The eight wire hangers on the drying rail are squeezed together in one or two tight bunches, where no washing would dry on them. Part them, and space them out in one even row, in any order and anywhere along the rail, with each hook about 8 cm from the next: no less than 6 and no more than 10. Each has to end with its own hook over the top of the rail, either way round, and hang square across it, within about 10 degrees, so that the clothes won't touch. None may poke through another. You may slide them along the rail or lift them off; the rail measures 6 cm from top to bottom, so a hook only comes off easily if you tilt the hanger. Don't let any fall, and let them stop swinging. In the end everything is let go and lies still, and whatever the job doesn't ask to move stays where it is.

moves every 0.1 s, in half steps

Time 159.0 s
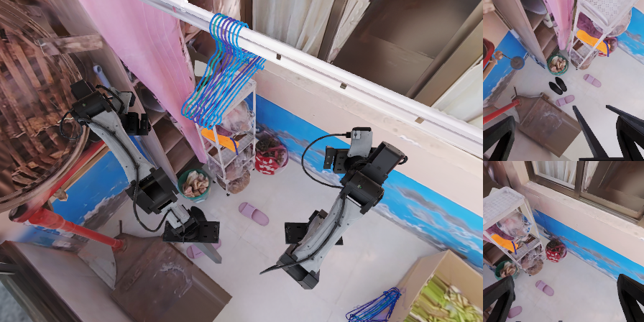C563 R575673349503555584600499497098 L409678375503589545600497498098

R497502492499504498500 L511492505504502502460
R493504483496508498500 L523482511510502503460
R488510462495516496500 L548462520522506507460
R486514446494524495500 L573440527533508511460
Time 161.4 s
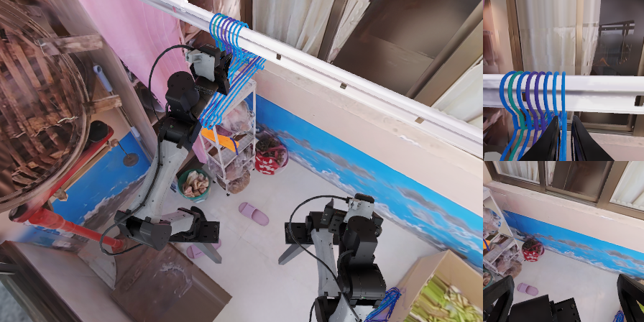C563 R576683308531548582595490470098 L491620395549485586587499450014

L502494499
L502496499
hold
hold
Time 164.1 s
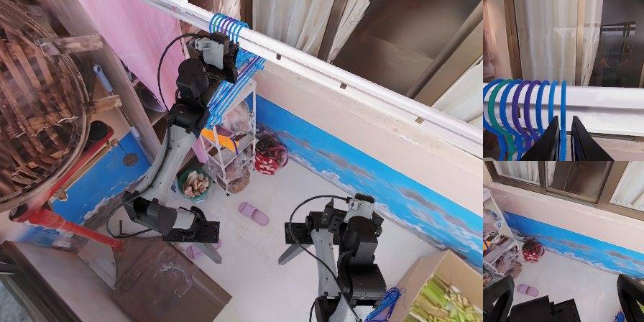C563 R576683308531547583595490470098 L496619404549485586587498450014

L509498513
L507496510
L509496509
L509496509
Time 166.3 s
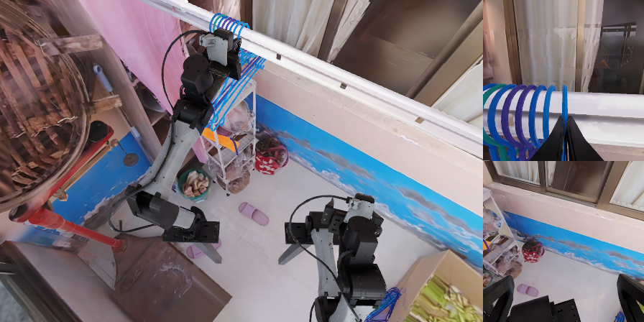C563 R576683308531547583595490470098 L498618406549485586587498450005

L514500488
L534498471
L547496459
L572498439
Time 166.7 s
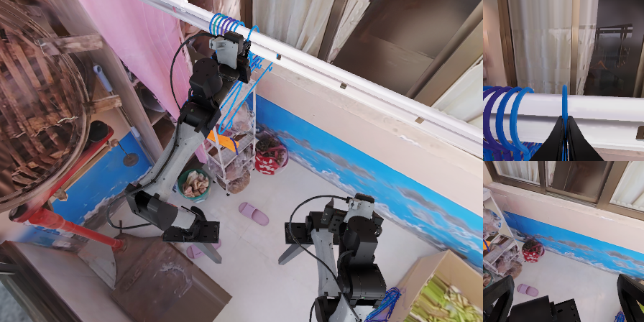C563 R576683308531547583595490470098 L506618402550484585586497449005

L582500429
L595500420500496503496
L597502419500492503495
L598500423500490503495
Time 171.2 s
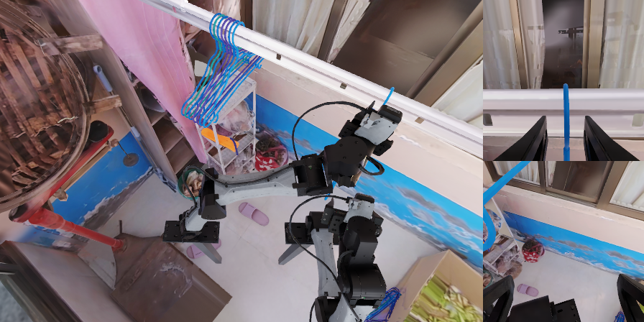C563 R576683308531547583595490470098 L580619347555484582583501444040

L486498480500500500507
L477492475
L457482484501498494500
L441478490500498493500
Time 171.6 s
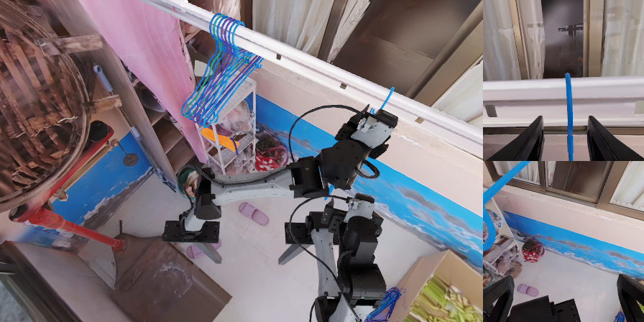C563 R576683308531547583595490470098 L577622347555486582583503445043

L412476514500498493470
L392478535499498491470
L370476558499498491486
L358476574499498488500
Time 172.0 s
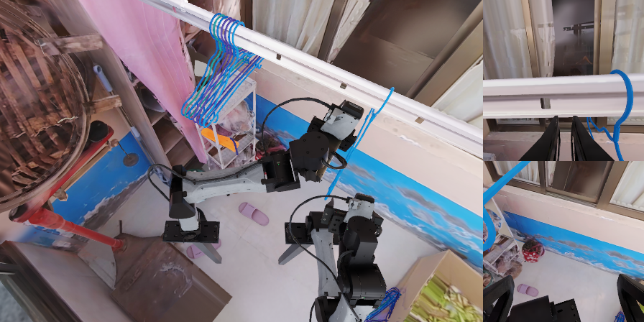C563 R576683308531547583595490470098 L558620354552486584585504447014

L359482578499500488500
L368488577499502491500
L379496579498506494500
L385498580498508494500
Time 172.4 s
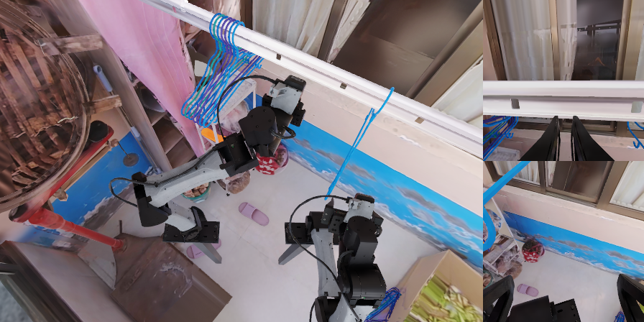C563 R576683308531547583595490470098 L531619371547486587588502453014

L388496580500510493500
L392496579500512493500
L399498579499516496500
L406500582499518496500
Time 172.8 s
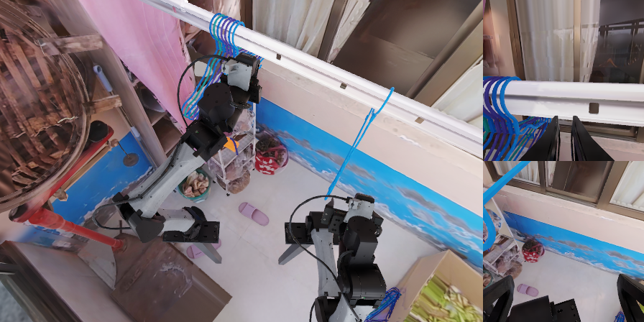C563 R576683308531547583595490470098 L506618388541485590591501458014

L427502574499520496500
L446504565498522497500
L473504549498522497500
L490502541498520497500
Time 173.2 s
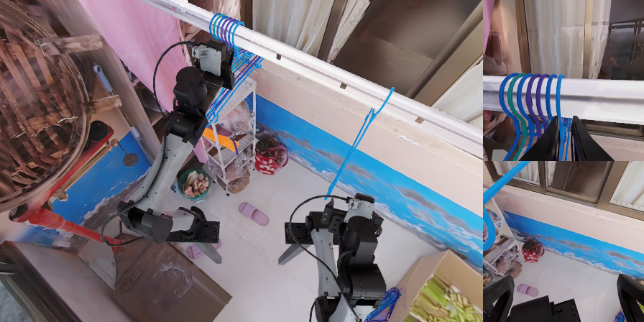C563 R576683308531547583595490470098 L492620400544487589590500456014

L503492525500516497500
L505482514504512495500
L508472504505508494500
L506470501505506494500
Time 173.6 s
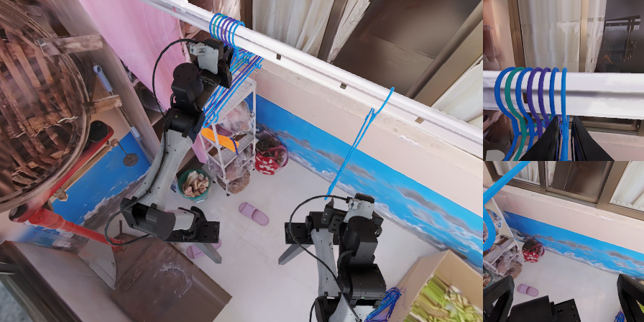C563 R576683308531547583595490470098 L491622403548488587588499452014

L506472501505504494500
L504474502505502494500
L502474503505502494500
L502474503504502495500
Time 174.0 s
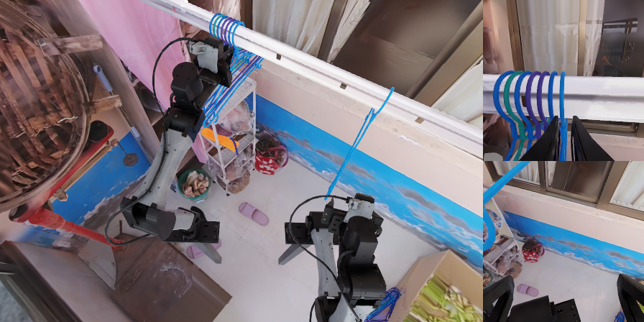C563 R576683308531547583595490470098 L492621403549487586587499450014

L502480503
L501488502
hold
hold
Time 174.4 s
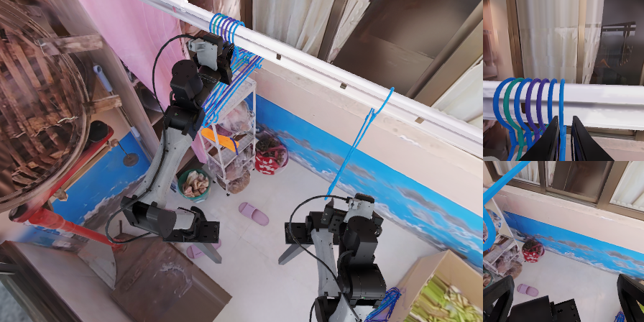C563 R576683308531547583595490470098 L492619403549485586587498450014

hold
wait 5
L504500509
L507500517
L508502519
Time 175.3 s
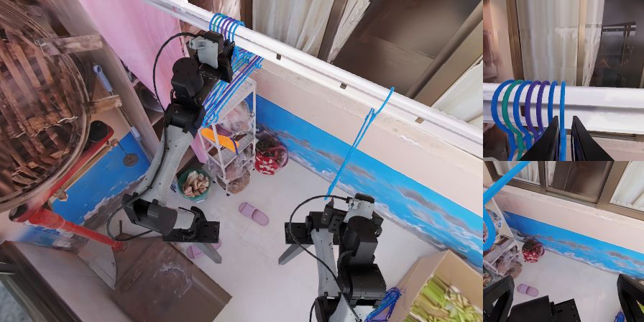C563 R576683308531547583595490470098 L493619405549486586587498450014

L509502516
L509498513
L509496513
L509498509
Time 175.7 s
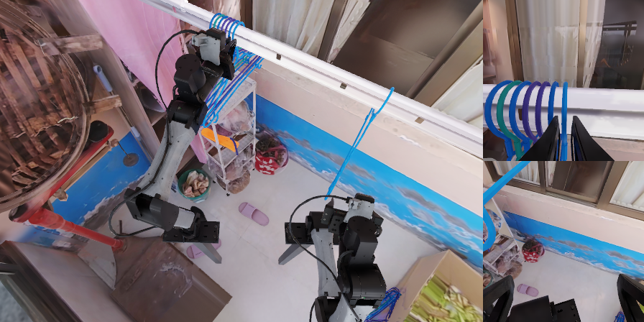C563 R576683308531547583595490470098 L494619407549486586587498450014

L510498507
L512498506
L509496506
L507498503
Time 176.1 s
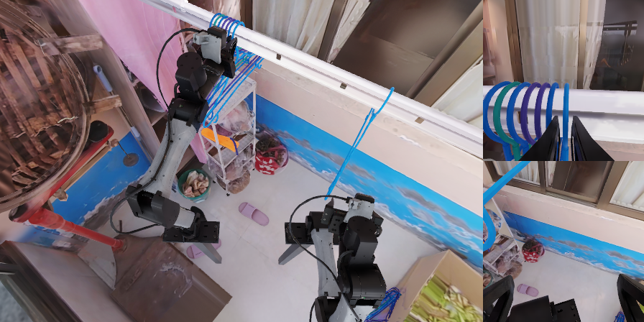C563 R576683308531547583595490470098 L494619409549486586587498450014

L507498500
L506498498
L506498498
L506498498
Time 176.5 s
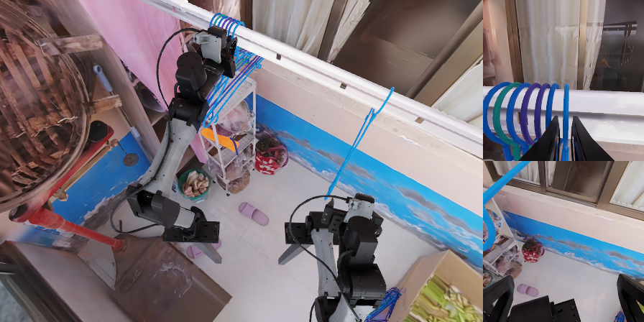C563 R576683308531547583595490470098 L494619409549486586587498450014

L506500498
L504500499
L503500500500498500486
L501502502500498500486
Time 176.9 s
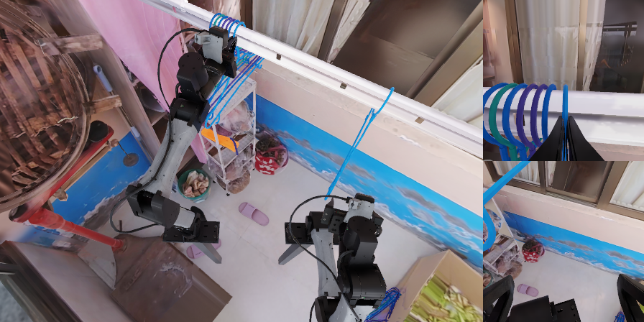C563 R576683308531547583595490470098 L495619408549485586587497450005

L500500500500500500495
hold
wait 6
L507498493
L514496485
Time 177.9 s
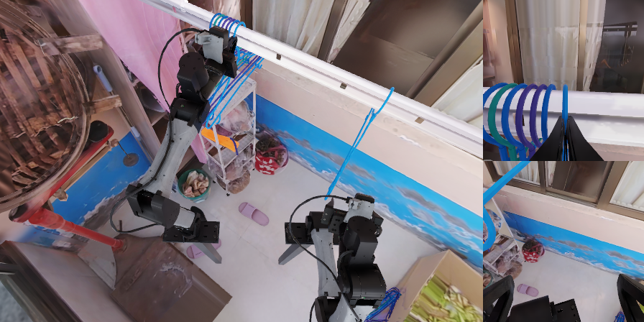C563 R576683308531547583595490470098 L496619408549485586587497450005

L538496468
L557494452
L582496432
L594500421
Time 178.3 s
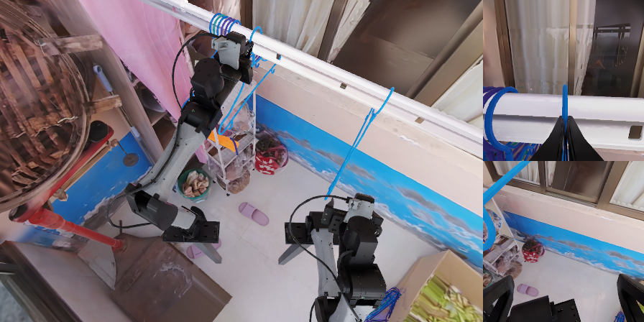C563 R576683308531547583595490470098 L509618400552485584585497447005

L605500410501494502496
L609502408501492502496
L608502411501488502496
L611506418500486503496
